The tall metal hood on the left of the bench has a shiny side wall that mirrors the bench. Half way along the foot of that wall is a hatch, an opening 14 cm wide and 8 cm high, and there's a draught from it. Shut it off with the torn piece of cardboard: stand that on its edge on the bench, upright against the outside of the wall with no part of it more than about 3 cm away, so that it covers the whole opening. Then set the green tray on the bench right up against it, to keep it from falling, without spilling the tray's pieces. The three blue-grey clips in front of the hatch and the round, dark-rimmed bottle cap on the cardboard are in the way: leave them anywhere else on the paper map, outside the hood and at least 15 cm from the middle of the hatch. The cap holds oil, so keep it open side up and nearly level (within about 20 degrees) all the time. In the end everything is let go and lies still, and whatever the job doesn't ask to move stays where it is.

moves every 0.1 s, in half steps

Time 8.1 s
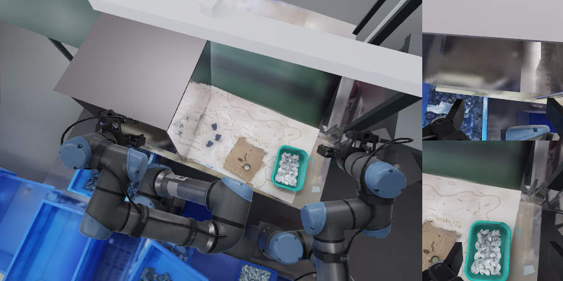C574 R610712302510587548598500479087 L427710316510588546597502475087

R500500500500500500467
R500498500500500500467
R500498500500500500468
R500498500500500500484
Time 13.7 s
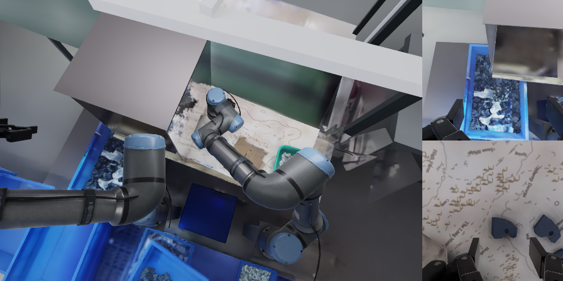C574 R504805362500600500530500405055 L362668309510588546597502475087

R507596494500512500500
R507566494500508500500
R504520497
hold
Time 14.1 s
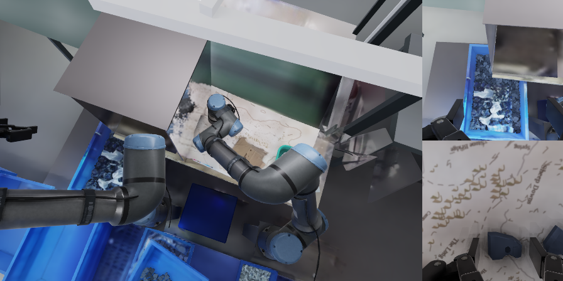C574 R505816361500600500526500403055 L362668309510588546597502475087

hold
hold
R500500500500500500460
R500498500500500500460
R500498500500500500460
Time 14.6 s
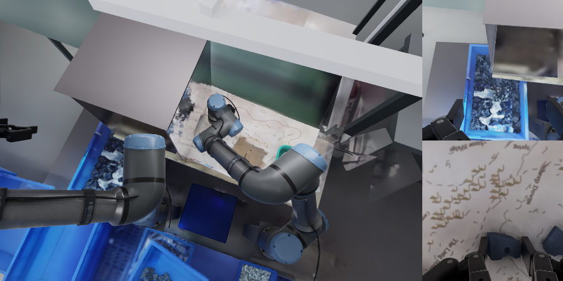C574 R505816361500600500526500403037 L362668309510588546597502475087

R500496500500500500462
R500496500500500500465
R500494500500500500465
R504476507500500500465
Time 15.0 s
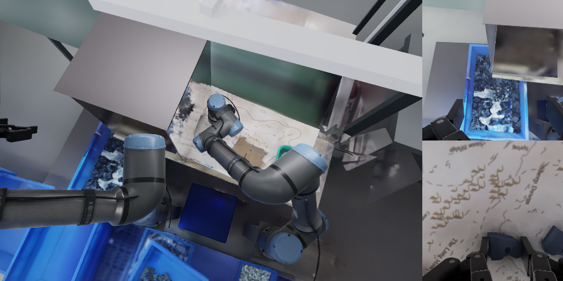C574 R505815361500600500526500403035 L362668309510588546597502475087

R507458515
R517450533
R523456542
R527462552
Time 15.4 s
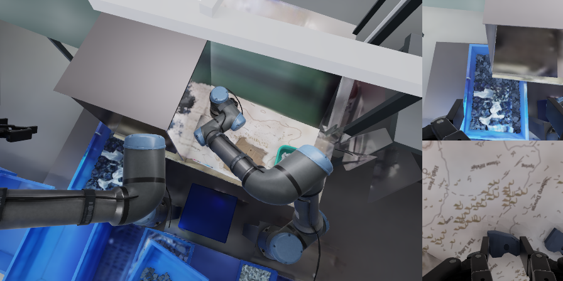C574 R509807367500600500526500403031 L362668309510588546597502475087

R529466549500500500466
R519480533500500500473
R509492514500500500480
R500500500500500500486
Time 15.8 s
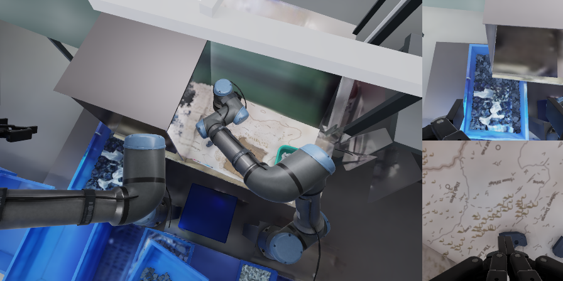C574 R512803372500600500526500403001 L362668309510588546597502475087

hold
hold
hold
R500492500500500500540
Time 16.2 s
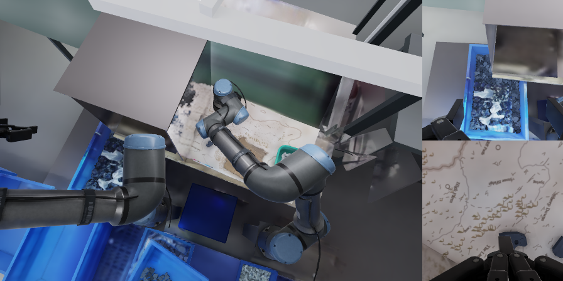C574 R512803372500600500526500403001 L362668309510588546597502475087

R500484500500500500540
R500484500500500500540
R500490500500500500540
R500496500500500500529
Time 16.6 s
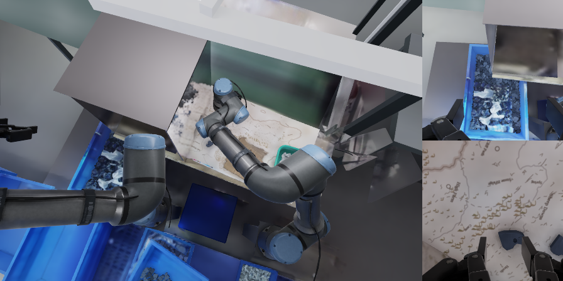C574 R512801371500600500526500403046 L362668309510588546597502475087

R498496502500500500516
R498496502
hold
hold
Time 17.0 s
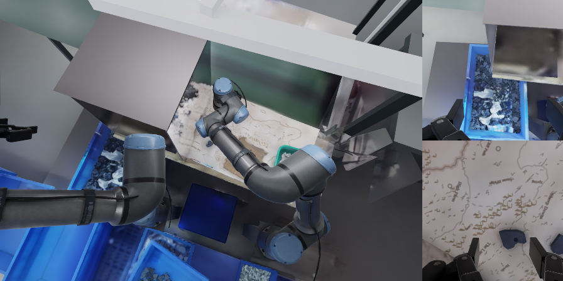C574 R512801372500600500526500403055 L362668309510588546597502475087

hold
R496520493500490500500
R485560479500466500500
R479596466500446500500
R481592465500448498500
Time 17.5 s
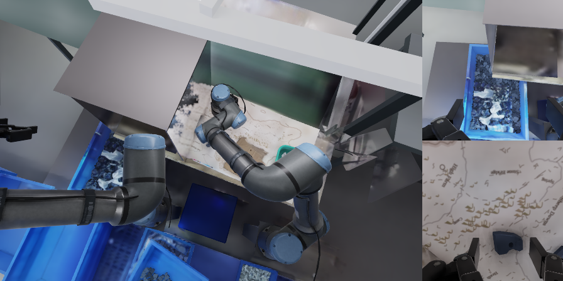C574 R510809369500600500542500409055 L362668309510588546597502475087

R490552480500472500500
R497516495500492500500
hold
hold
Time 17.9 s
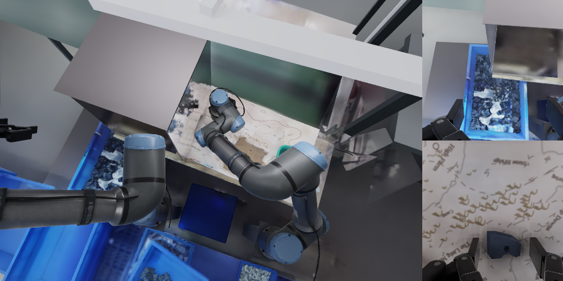C574 R508815366500600500553500415055 L362668309510588546597502475087

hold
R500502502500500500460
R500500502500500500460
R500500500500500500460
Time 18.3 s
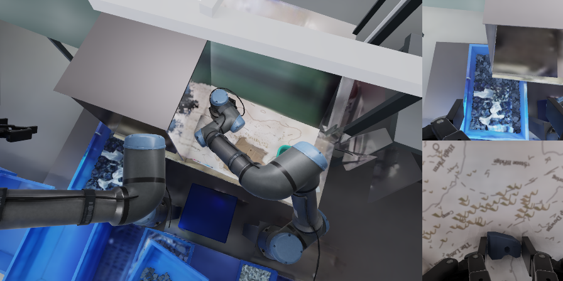C574 R508815366500600500552500415037 L362668309510588546597502475087

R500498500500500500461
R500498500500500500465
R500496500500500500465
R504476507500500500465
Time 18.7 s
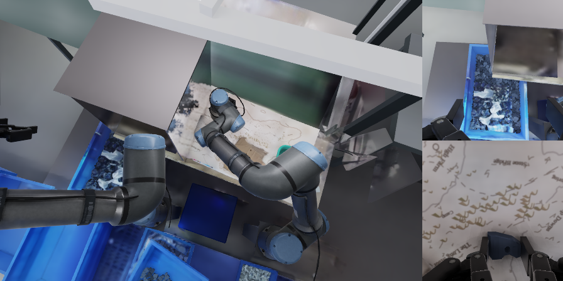C574 R509815366500600500552500415035 L362668309510588546597502475087

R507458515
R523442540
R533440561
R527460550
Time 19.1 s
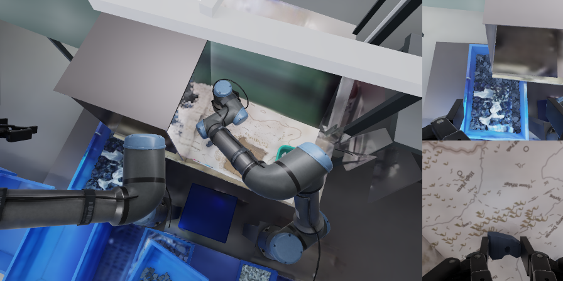C574 R512806374500600500552500415035 L362668309510588546597502475087

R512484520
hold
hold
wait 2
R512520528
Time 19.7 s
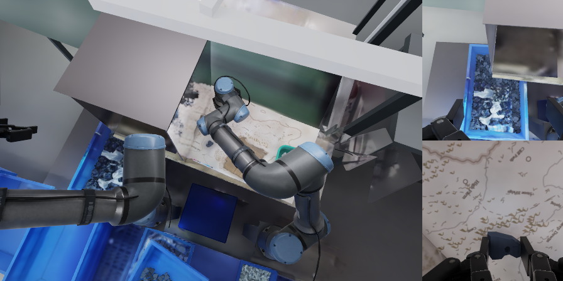C574 R513805375500600500552500415035 L362668309510588546597502475087

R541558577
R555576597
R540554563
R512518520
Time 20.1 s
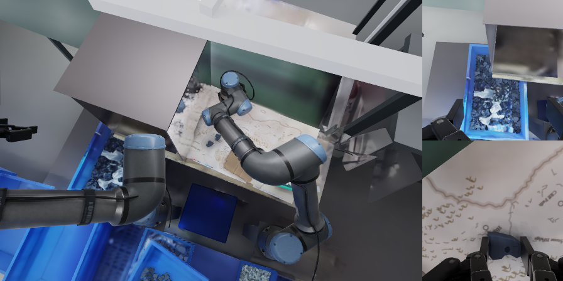C574 R521815387500600500552500415035 L362668309510588546597502475087

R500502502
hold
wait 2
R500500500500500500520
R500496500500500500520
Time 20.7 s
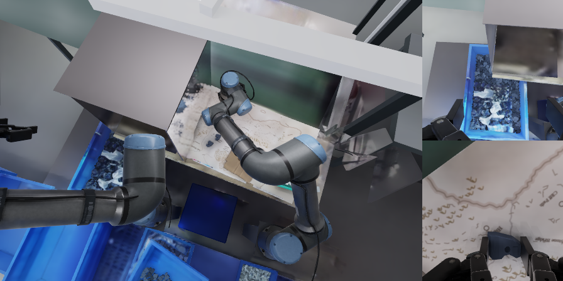C574 R521815388500600500552500415038 L362668309510588546597502475087

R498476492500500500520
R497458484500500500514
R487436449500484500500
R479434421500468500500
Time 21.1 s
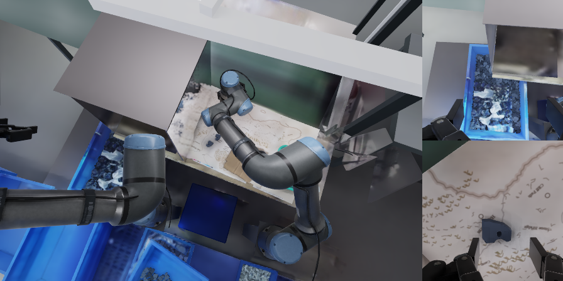C574 R519808383500600500557500418055 L362668309510588546597502475087

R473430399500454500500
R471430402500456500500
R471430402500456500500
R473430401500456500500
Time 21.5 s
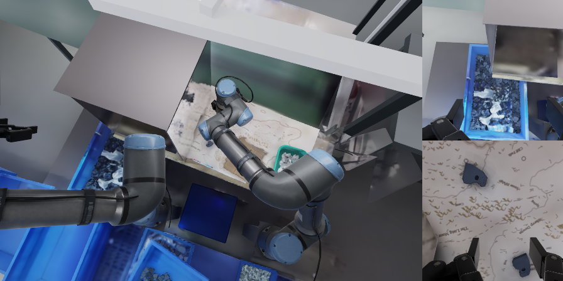C574 R515797367500600500575500434055 L362668309510588546597502475087

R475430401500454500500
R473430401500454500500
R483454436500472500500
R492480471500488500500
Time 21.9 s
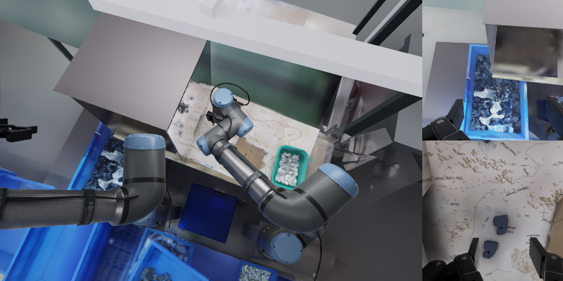C574 R511785350500600500590500456055 L362668309510588546597502475087

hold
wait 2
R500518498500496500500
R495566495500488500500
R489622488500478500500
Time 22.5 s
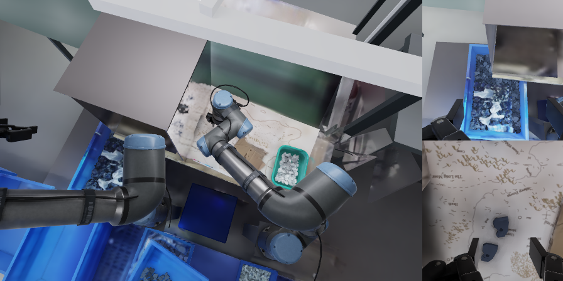C574 R510792350500600500592500460055 L362668309510588546597502475087

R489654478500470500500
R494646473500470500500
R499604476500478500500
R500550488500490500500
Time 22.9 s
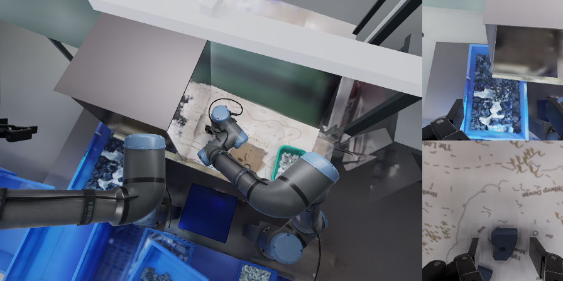C574 R509815346500600500597500475055 L362668309510588546597502475087

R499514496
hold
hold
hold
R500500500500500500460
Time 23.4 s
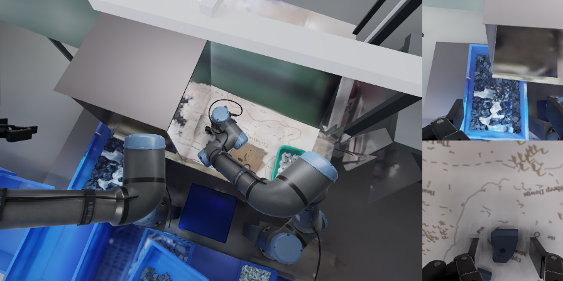C574 R509815346500600500597500475055 L362668309510588546597502475087

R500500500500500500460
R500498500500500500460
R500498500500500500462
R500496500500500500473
